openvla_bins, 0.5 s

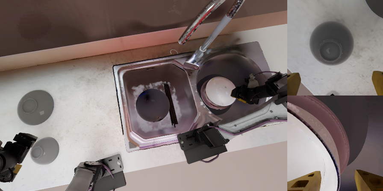R 505 8 801, -16 17 97, 91 41 8, 40. L -424 209 529, -15 17 97, 39 -90 22, 86. Camera 699, 0 -23 -97

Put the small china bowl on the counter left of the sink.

127 122 102 128 128 128 0 128 128 128 128 128 128 231
